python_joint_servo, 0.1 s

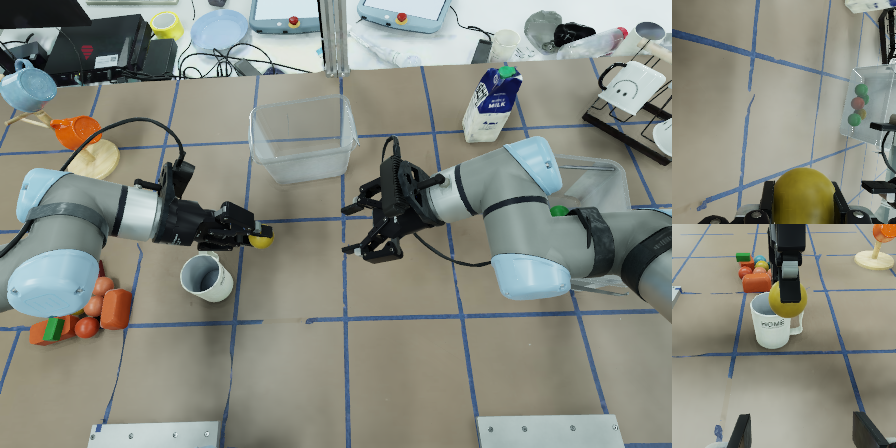R joints 92 -88 124 -130 -37 -87, 427 -12 214, 0 80 -60, 100 0 0, 71. L joints -75 -84 -126 -75 40 16, 422 138 211, 4 -78 -62, 10 -62 78, 38. Camera 176 -21 795, 41 4 -91, -2 -100 -5
right.servo_j([1.604, -1.543, 2.168, -2.264, -0.649, -1.517])
right.gripper.move(0.071)
left.servo_j([-1.306, -1.459, -2.202, -1.307, 0.695, 0.272])
left.gripper.move(0.038)

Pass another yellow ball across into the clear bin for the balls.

right.servo_j([1.728, -1.451, 2.141, -2.488, -0.638, -1.322])
left.servo_j([-1.479, -1.552, -2.196, -1.098, 0.609, 0.165])
left.gripper.move(0.000)
